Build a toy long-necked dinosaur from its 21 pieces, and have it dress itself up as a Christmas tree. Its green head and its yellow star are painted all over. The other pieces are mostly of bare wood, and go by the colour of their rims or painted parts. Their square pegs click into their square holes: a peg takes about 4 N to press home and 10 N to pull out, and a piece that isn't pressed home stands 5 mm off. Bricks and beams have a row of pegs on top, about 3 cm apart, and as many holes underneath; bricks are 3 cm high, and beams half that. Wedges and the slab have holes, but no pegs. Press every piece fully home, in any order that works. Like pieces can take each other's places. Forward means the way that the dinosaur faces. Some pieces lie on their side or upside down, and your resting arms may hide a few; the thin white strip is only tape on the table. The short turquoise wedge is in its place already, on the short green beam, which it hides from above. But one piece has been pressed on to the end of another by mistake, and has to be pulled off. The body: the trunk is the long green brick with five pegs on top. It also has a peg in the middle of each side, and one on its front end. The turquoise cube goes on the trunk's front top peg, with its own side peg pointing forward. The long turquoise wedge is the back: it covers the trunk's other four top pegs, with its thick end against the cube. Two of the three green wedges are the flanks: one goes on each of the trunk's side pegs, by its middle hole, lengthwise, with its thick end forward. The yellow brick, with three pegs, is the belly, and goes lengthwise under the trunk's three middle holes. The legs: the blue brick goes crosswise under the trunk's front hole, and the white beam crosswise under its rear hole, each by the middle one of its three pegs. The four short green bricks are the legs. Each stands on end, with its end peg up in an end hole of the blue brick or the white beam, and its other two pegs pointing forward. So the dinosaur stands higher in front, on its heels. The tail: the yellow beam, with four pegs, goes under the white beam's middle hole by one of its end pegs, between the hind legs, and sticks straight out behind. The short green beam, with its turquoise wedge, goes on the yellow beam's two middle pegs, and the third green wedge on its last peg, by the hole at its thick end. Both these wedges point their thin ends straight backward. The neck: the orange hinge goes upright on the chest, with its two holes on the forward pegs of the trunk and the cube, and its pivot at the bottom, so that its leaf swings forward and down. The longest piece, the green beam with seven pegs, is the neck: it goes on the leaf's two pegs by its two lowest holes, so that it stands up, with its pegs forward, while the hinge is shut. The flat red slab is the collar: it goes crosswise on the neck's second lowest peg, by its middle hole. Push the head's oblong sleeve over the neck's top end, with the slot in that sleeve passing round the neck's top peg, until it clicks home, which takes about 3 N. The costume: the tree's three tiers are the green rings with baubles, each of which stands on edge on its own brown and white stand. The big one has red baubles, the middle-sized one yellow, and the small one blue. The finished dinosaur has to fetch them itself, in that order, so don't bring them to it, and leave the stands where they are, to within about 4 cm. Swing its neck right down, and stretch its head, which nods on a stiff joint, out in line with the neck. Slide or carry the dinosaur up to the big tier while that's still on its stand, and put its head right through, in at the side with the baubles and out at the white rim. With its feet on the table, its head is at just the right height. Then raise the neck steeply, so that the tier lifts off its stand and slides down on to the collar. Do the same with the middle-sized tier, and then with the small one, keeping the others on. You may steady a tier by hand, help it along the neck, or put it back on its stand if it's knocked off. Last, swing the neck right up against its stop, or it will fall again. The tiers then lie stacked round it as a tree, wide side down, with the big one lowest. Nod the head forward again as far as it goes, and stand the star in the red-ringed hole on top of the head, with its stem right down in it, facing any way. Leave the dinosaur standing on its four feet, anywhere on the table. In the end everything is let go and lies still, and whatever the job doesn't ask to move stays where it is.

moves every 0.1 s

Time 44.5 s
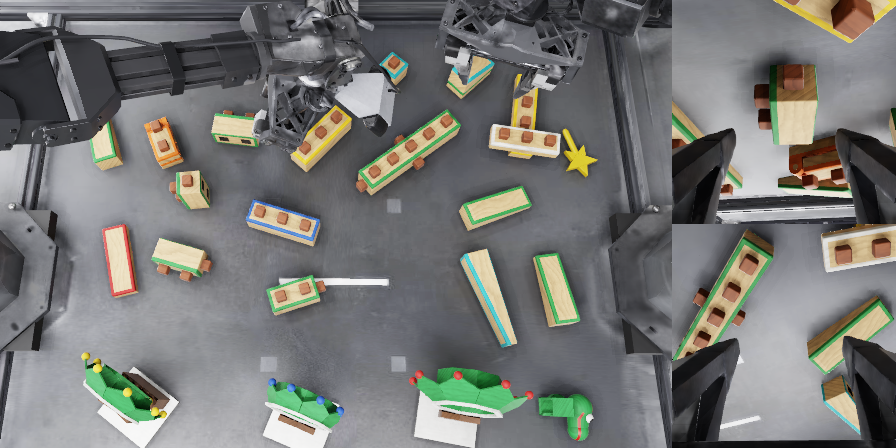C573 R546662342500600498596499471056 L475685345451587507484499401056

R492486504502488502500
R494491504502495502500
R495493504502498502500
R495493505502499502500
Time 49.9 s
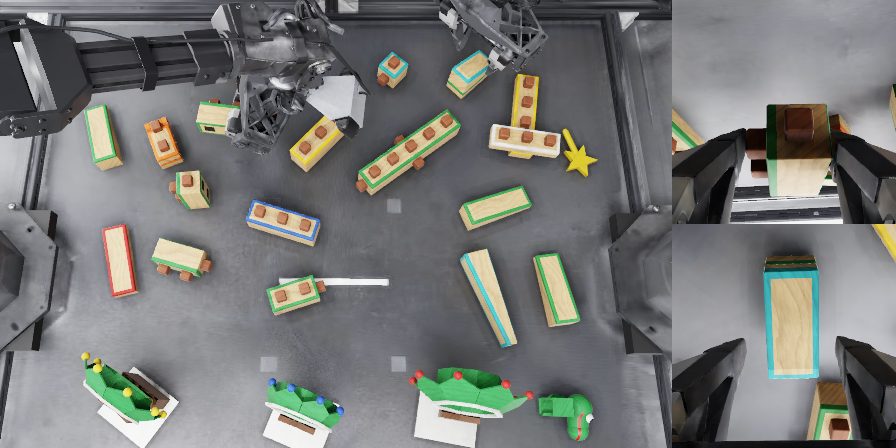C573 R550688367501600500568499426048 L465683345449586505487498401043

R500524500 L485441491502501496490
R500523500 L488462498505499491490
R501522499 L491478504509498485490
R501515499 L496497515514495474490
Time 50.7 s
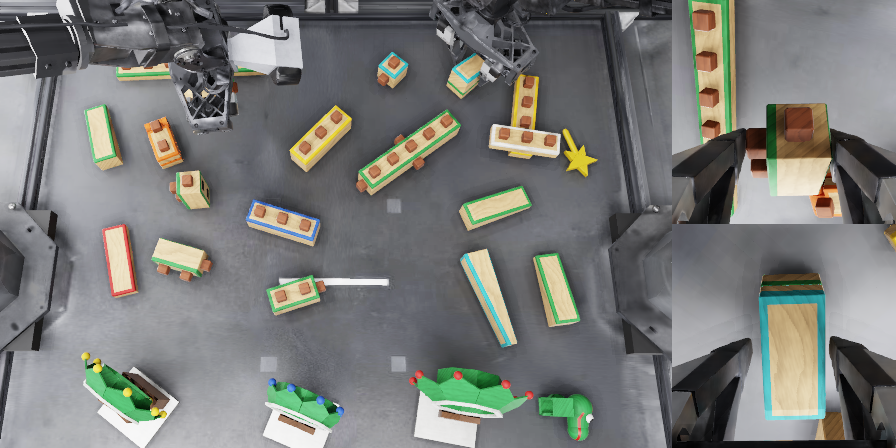C573 R550696367501600499568498426036 L462678354505595530514529405043

R500503500500500499460 L515488531521489449490
R500501501500499499470 L518479522515493451490
R500501501500499500470 L520474511510498452490
R500501500500500500470 L518475499504501459490
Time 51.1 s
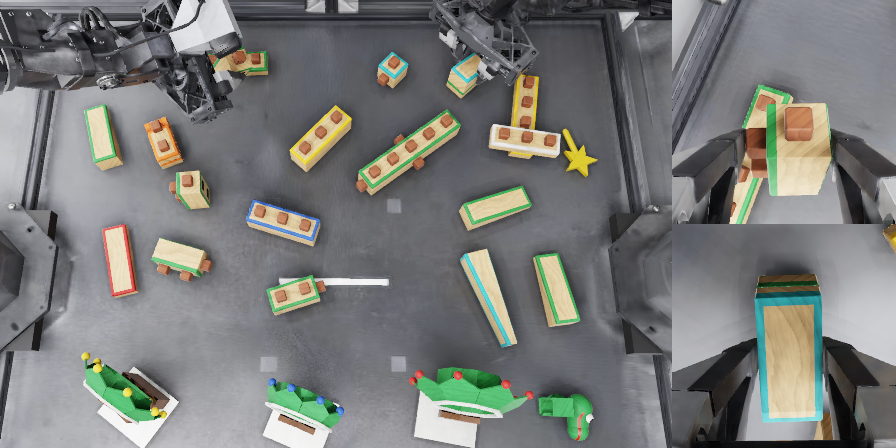C573 R550696367502600499568498426031 L468674361552572546542526413043

L513481494500502472490
L513483484496506475490
L515491482495509478490
L517499483495510480490
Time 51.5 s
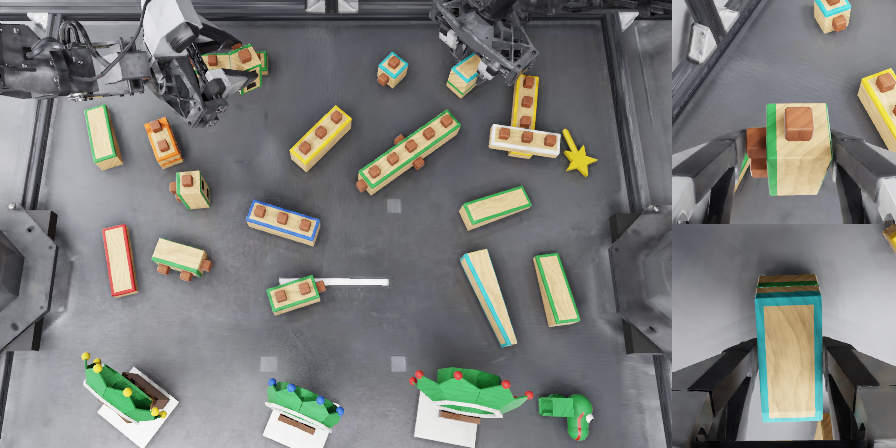C573 R550696367502600499568498426031 L472669357574554540543506410043

R500487500 L519518494496506487490
R500473501 L520534503497503493490
R499464501501499500490 L517540509498500497490
R498456502502499502490 L515537511
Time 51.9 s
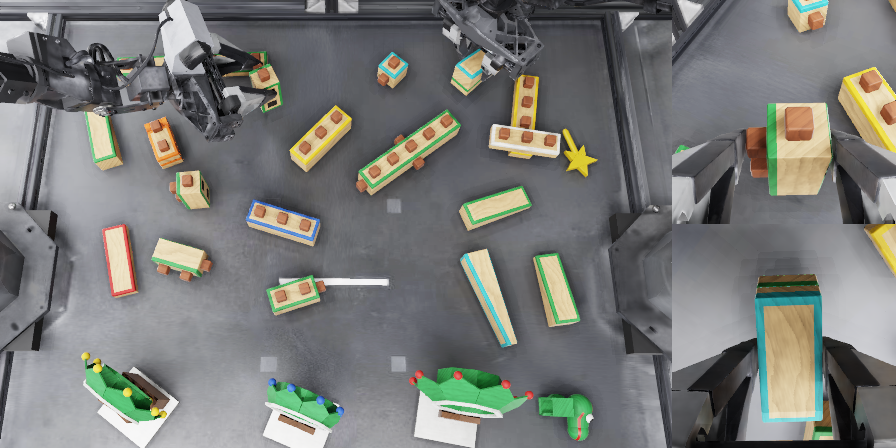C573 R551691366504600497568495427031 L478681357579551534540499408043

R503462495502492503490 L511527508
R509468489502486503490 L507519504
R521477476501476503490 L505511502
R531484465500469502490 L505507502
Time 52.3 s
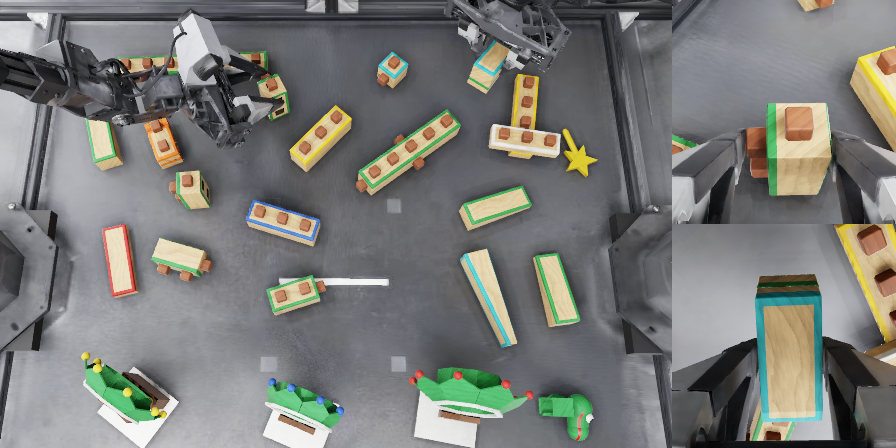C573 R555683360503600498583496445031 L479689358579550535541498409043

R534489461501468502490 L504503501502500499514
R534492462501470502490 L503503500502501500511
R527496470500477502490 L502502499501501500509
R521497477500483502490 L503499499
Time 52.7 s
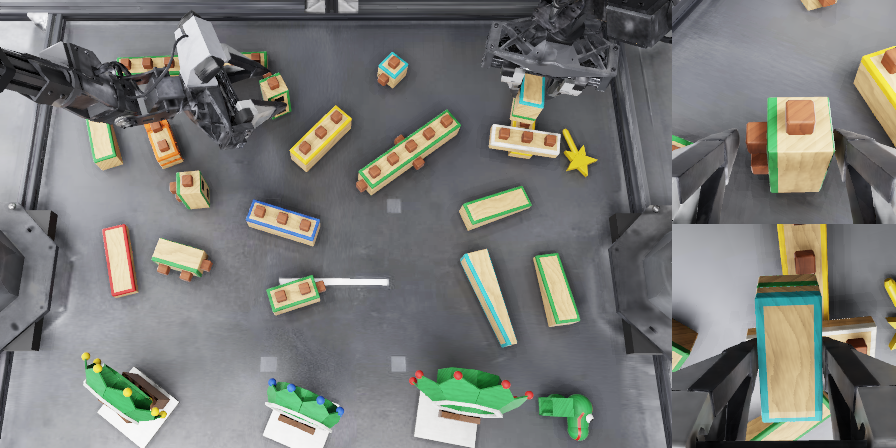C573 R566681348502600498597497478031 L479690359579550535541499409052

R512498488501492502490 L491492494
R506498495 L479485489
R502498498 L471476486501500499505
R502498500 L468472486501500499505
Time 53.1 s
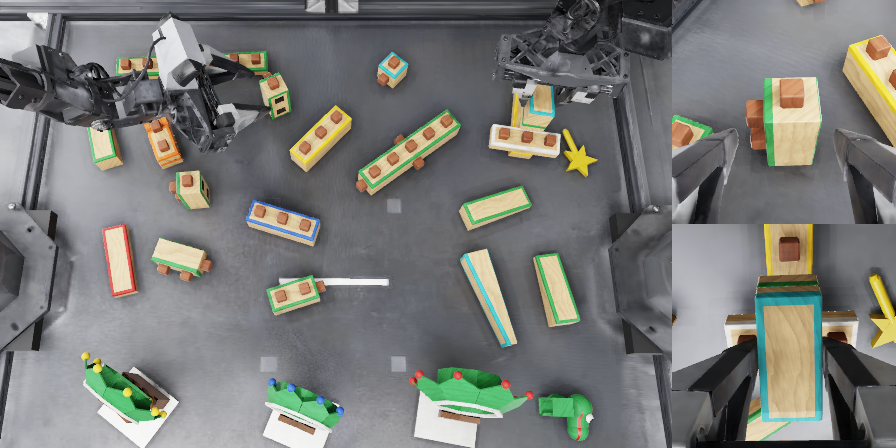C573 R567681346502600499598498482031 L473685355580549535540499408055

R501498500 L477479491501499503500
R501497500 L487487498501498507500
R501498500 L502493504500496515500
L514494507499494520500
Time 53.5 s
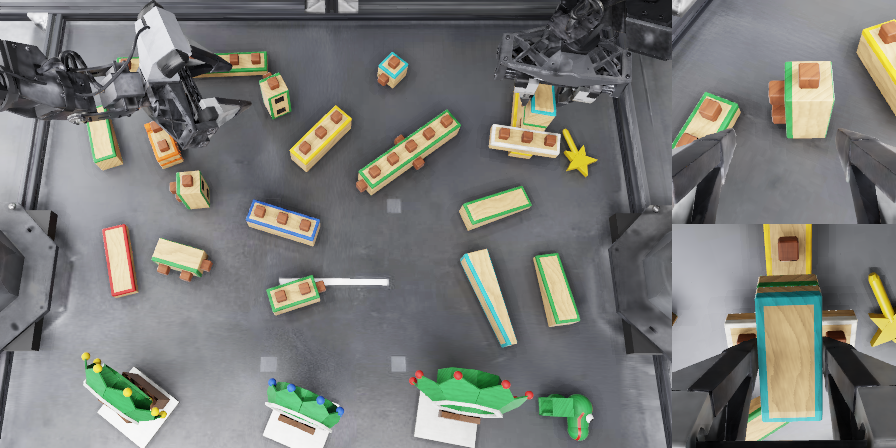C573 R568681346501600499598499482031 L468682356571559538544505410056

L525489499497494523500
L528485491495494524500
L528477472492496526500
L527471456487497526500
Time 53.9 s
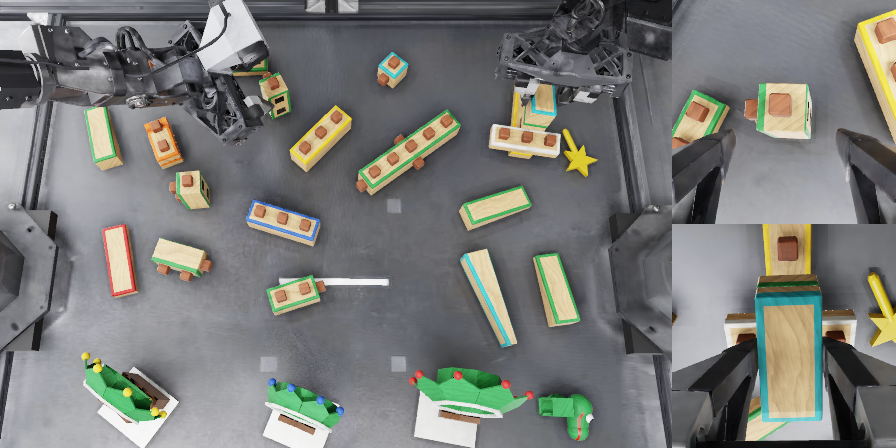C573 R568681346501600499598499482031 L476678351545581537547514413056

L522466440485501524500
L515464434485503522500
L506463432485505520500
L501461432486507518500
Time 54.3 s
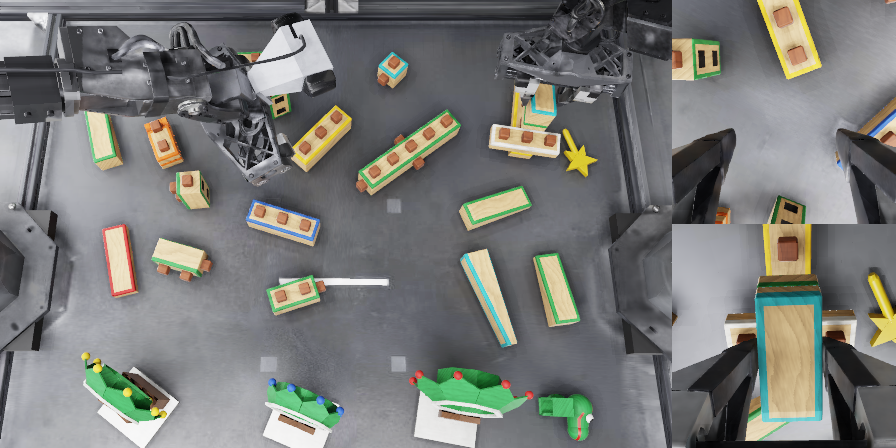C573 R568681346501600499598499482031 L479668329519596520542510410056

L495460433486509517500
L492458433487510516500
L487457436487512515500
L483456437488513515500
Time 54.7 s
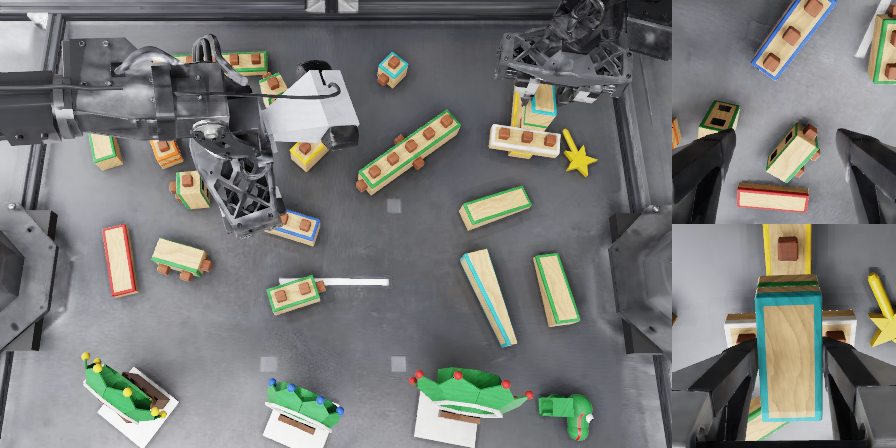C573 R568681346501600499598499482031 L475655306499600503530503405056

L480458445489513514500
L479460451491512512500
L483468464493510508500
L487474475495508506500
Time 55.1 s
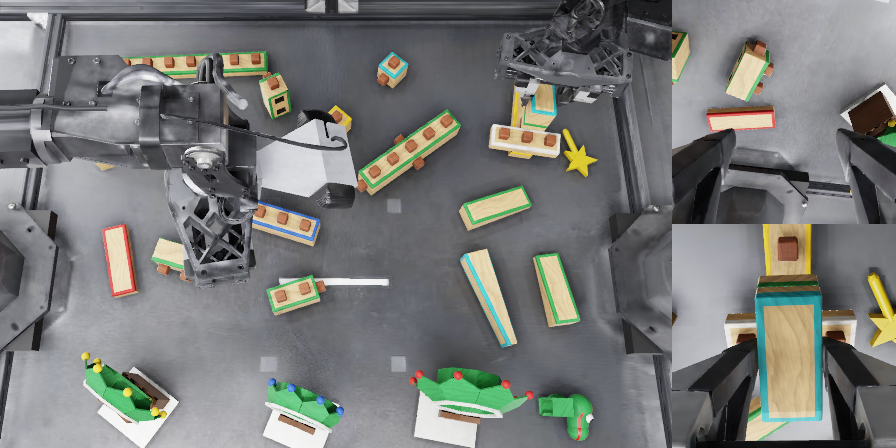C573 R568681346501600499598499482031 L468644292483598494518497402056

L493482486497505502500
L497489493499503500500
L500493497
L501493498
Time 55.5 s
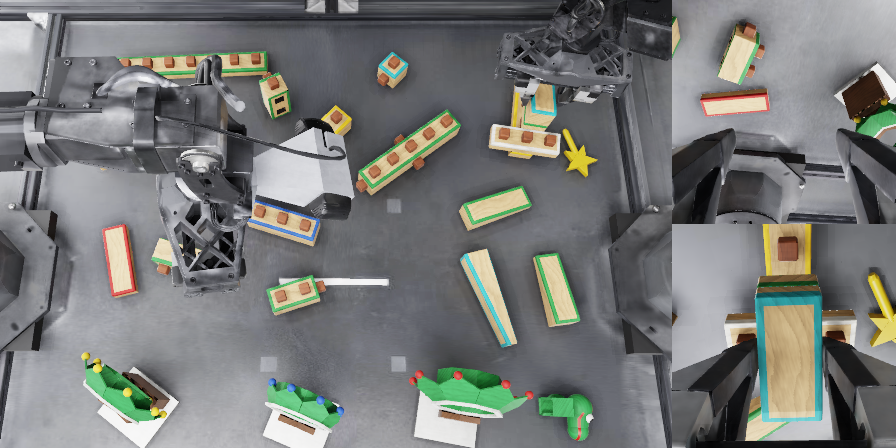C573 R568681346501600499598499482031 L467642290480598493516496401056

L501493498
L501494497
L501495498
L500496498
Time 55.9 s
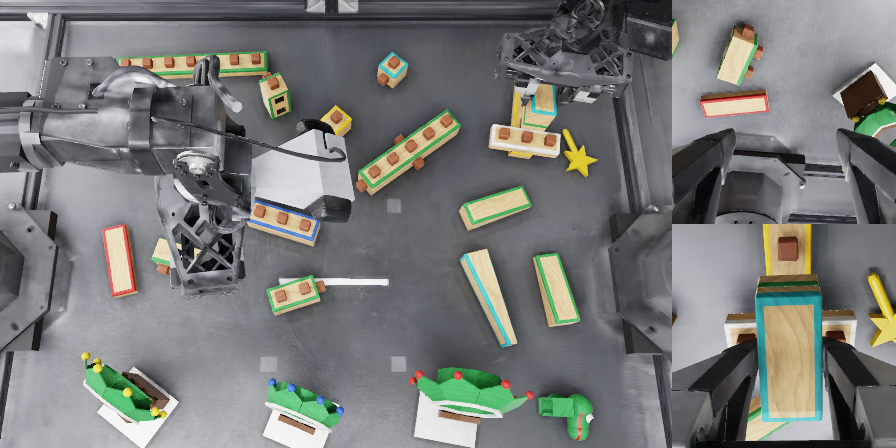C573 R568681346501600499598499482031 L467641289481598493515496401056

L500497500
hold
hold
hold
R501505507
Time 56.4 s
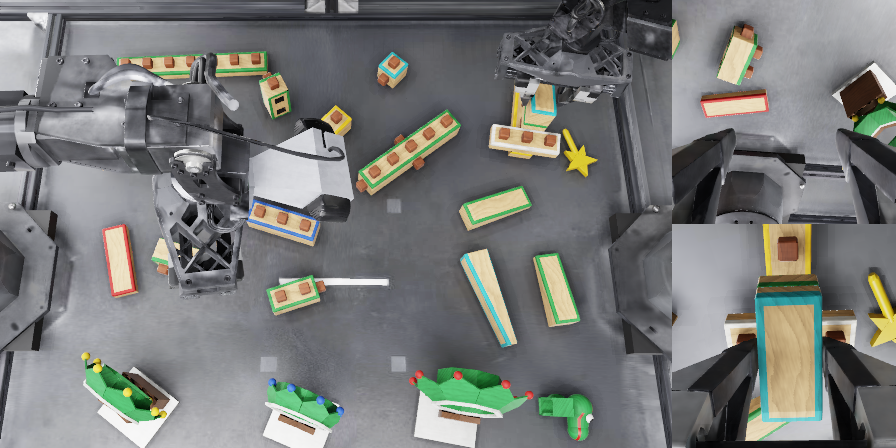C573 R568681346501600499598499482031 L467641289482598493515495401056

R502509512
R503512515
R501507511
R499507509
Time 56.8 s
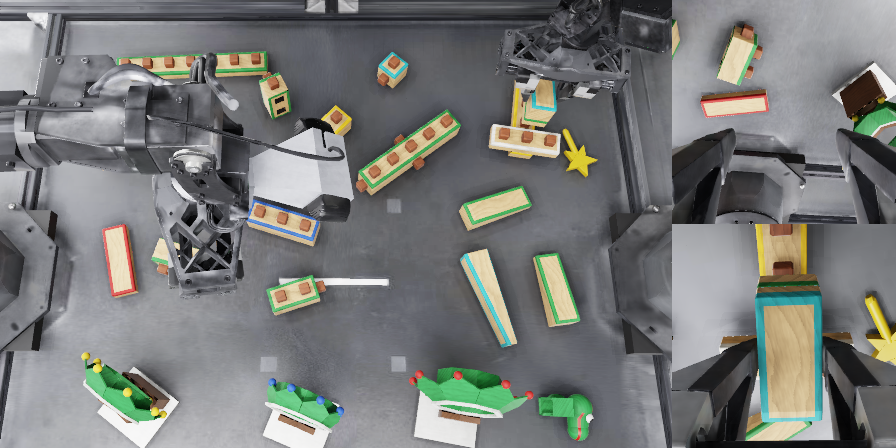C573 R569684349501600499598499482031 L467641289482598493514495401056

R499508507
R499509507501500501490
R499507506
R499508502
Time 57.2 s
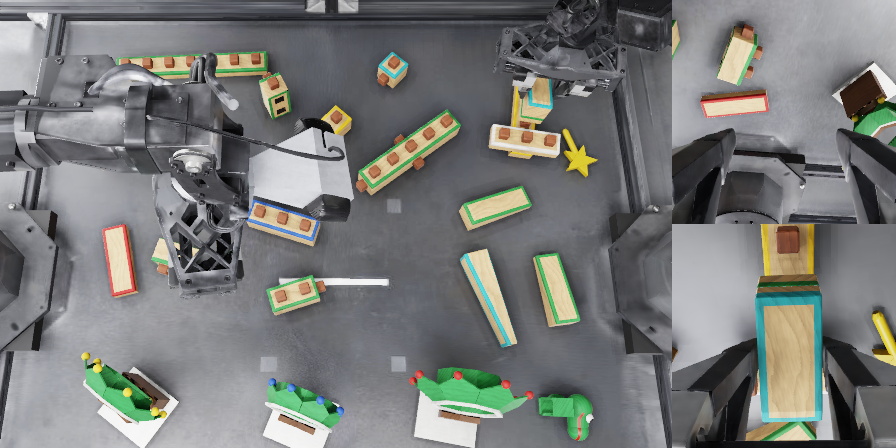C573 R569686351499600501598501482031 L467641289482598493514495401056

R500509497
R501510495
R501509495
R500507496
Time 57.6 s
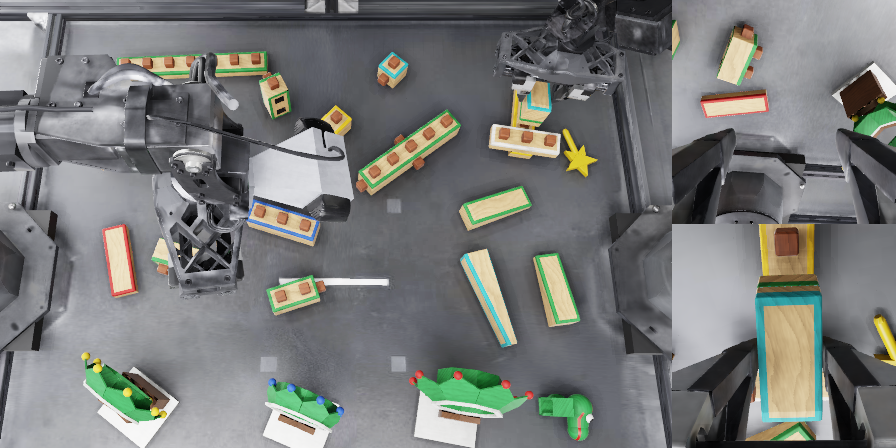C573 R569687351499600501598501482031 L467641289482598493514495401056

R499505496
R500504497
R500504497
R500504497
R499504497
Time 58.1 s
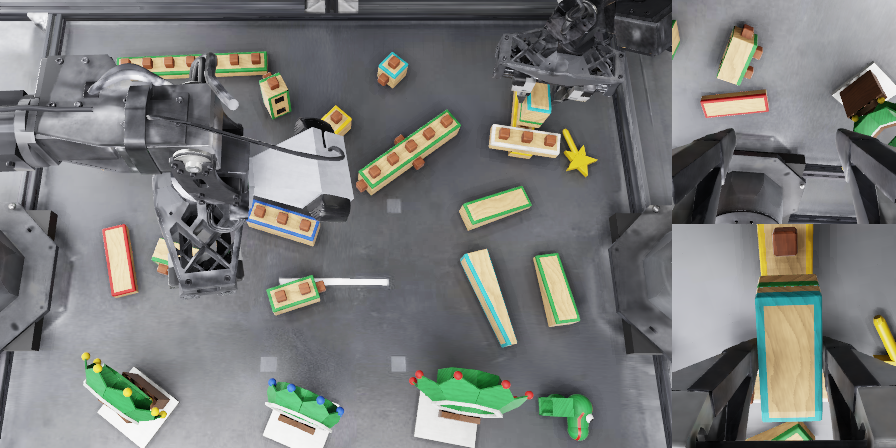C573 R569688350499600501598501482031 L467641289482598493514495401056

R500503497
R500502498
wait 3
R499500500
R498500500
R498501500
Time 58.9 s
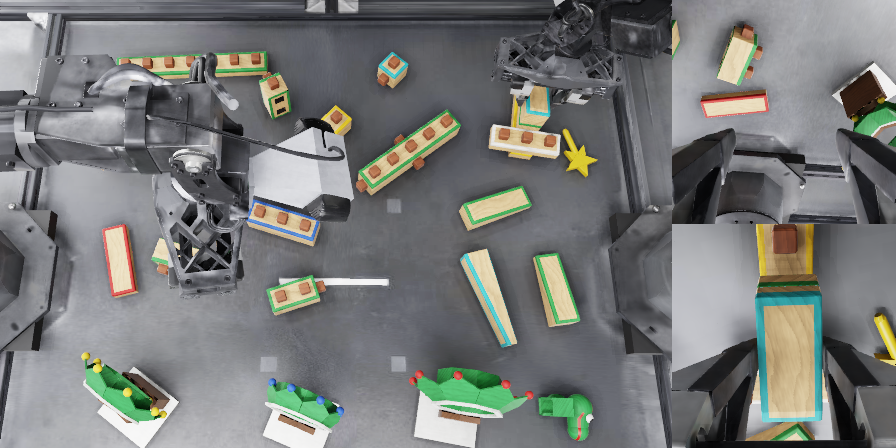C573 R569689350500600500598500482031 L467641289482598493514495401056

R499502500
hold
R500501501
R500502501
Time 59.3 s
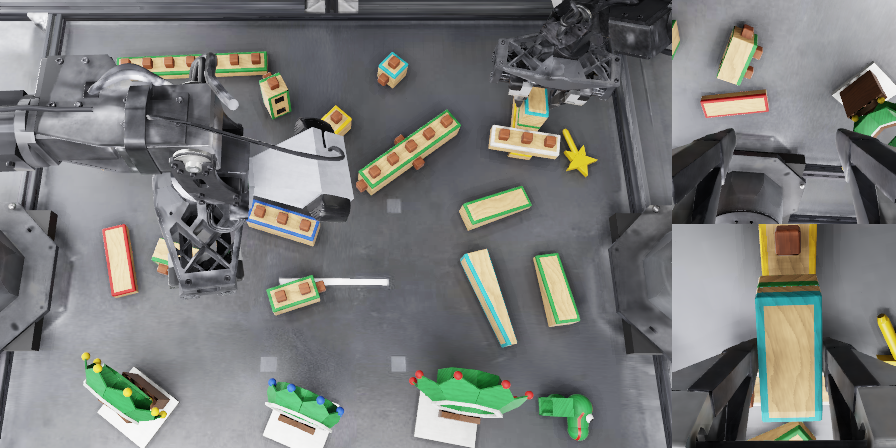C573 R569690350500600500598500482031 L467641289482598493514495401056

R500502501
R500502501
R500502500
hold
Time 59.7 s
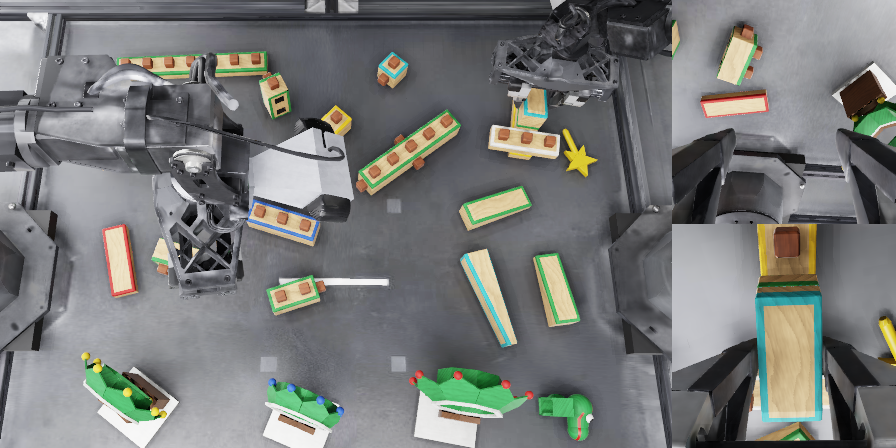C573 R568690350500600500598500482031 L467641289482598493514495401056

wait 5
R502502499499500500490
R502504498
R503506498
R502507499499500499490
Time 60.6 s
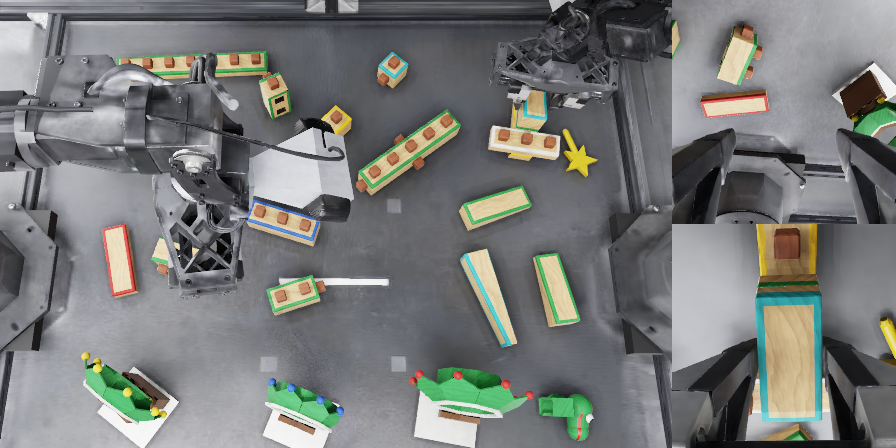C573 R569691349500600500598500482031 L467641289482598493514495401056

R503508498
R503509497498500499490
R503508497500500498490
R503506497502500498490
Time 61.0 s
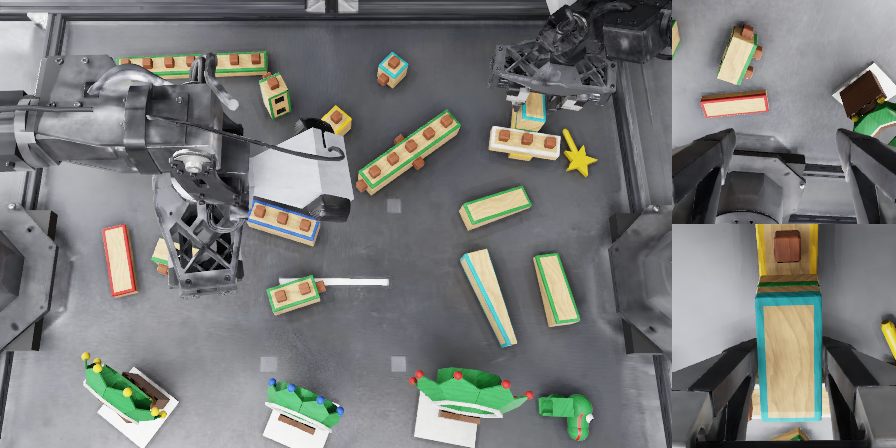C573 R569692349500600501598500482031 L467641289482598493514495401056

R503505498500500501490
R503505498497500504490
R504505498494500502490
R503505498492501498490
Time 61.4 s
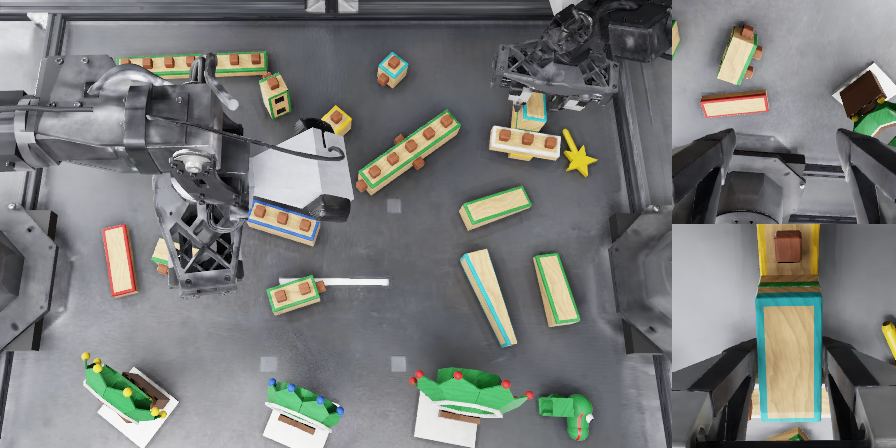C573 R569692349498600499598502483031 L467641289482598493514495401056

R503505498496501494490
R502504498500501493490
R504505497502500496490
R504505498502499500490
